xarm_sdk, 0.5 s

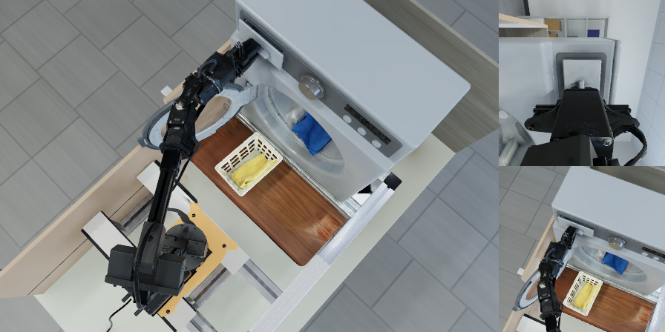R 328 120 426, 100 2 -1, 1 0 100, 7. Camera 55 -136 1061, 18 17 -97, 69 -72 0
arm.set_servo_cartesian([327.9, 119.9, 426.0, 90.8, 0.0, 91.2])
arm.set_gripper_position(114)

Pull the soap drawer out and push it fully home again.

arm.set_servo_cartesian([335.2, 119.3, 426.7, 90.2, 0.6, 90.9])
arm.set_gripper_position(0)
